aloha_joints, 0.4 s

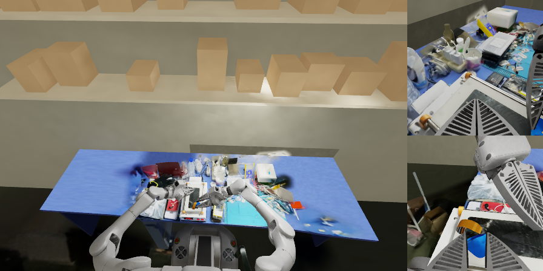R joints -39 -40 -61 -79 26 -7 64, 484 50 127, -11 81 -58, 99 13 0, 29. L joints 62 58 34 -107 -42 35 -29, 578 93 137, 45 -65 -61, -82 -57 0, 0. Camera -83 -12 1363, 70 3 -71, 4 -100 0
[1.089, 1.016, 0.597, -1.871, -0.741, 0.617, -0.500, 0.00, -0.683, -0.697, -1.057, -1.388, 0.462, -0.125, 1.123, 0.24]

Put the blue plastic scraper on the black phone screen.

[1.089, 1.016, 0.597, -1.871, -0.741, 0.617, -0.500, 0.00, -0.642, -0.700, -1.123, -1.380, 0.501, -0.110, 1.093, 0.33]
